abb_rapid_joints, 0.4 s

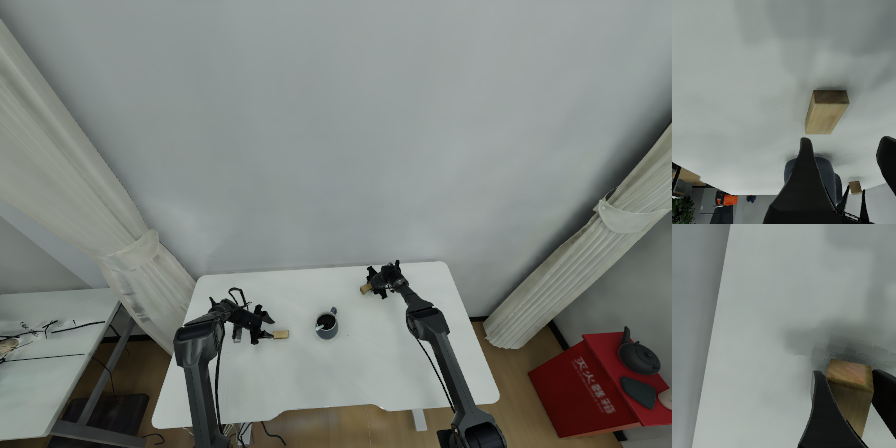R joints 8 168 -137 12 44 69, 583 -177 33, 32 19 -93, -86 -35 -37, 35. L joints 11 142 -86 -43 52 -48, 412 255 60, 1 -54 -84, 100 1 0, 51. Camera -43 17 1117, 68 -4 -73, -8 -100 -1
T_ROB_R: MoveAbsJ [7.9,167.9,-137.4,12.2,44.3,68.6], vmax, fine, tool0;
T_ROB_R: g_MoveTo 35.5;
T_ROB_L: MoveAbsJ [11.0,141.6,-85.6,-43.4,51.9,-48.5], vmax, fine, tool0;
T_ROB_L: g_MoveTo 50.6;

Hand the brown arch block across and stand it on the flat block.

T_ROB_R: MoveAbsJ [12.0,150.5,-116.1,10.5,42.2,73.6], vmax, fine, tool0;
T_ROB_R: g_MoveTo 12.2;
T_ROB_L: MoveAbsJ [7.9,128.1,-72.6,-47.7,50.3,-56.0], vmax, fine, tool0;
T_ROB_L: g_MoveTo 50.8;
